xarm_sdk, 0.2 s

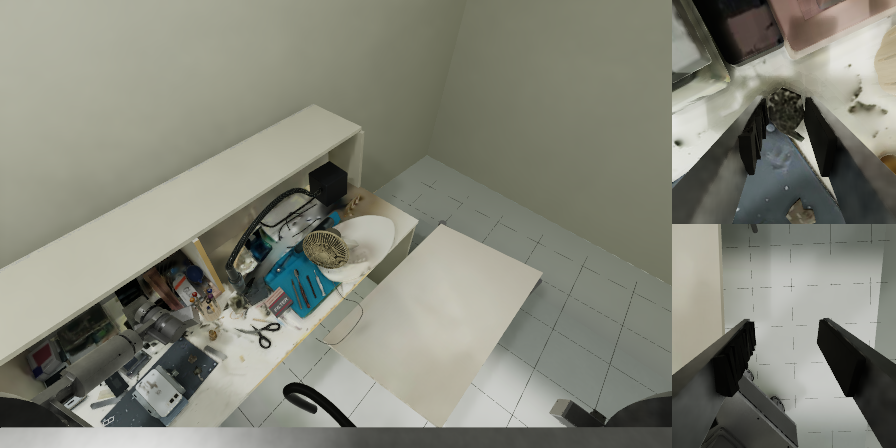R 212 -624 132, 25 -24 -94, -69 -72 0, 46. L 520 539 28, 24 11 -97, 41 -91 0, 27. Base. Camera 62 -1 1114, 66 0 -75, 0 -100 0
right.set_servo_cartesian([212.5, -624.2, 131.7, 180.0, -20.0, -43.9])
right.set_gripper_position(406)
left.set_servo_cartesian([520.3, 538.8, 27.8, -179.9, -15.2, 23.9])
left.set_gripper_position(235)
base.move(0.0, 0.0, 0.0)

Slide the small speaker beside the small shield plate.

right.set_gripper_position(393)
left.set_servo_cartesian([511.0, 536.4, 27.3, -179.9, -15.1, 23.9])
left.set_gripper_position(185)
